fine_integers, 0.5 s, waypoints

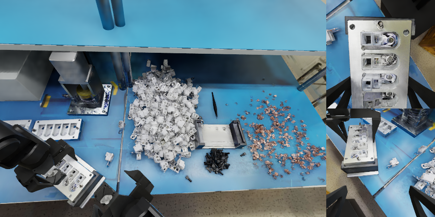R 453 22 109, 53 58 -62, 74 -67 0, 96. L 516 183 57, -20 -25 -95, -81 58 1, 79. Camera 432 -68 553, 50 -10 -86, -7 -99 8
45260,2217,10860,-23291,-10344,-11307,9615,51627,18328,5669,12967,-25252,1942,7921

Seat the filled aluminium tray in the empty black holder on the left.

45286,2222,10882,-23305,-10330,-11323,9564,51625,18328,5510,12948,-25290,1967,6404
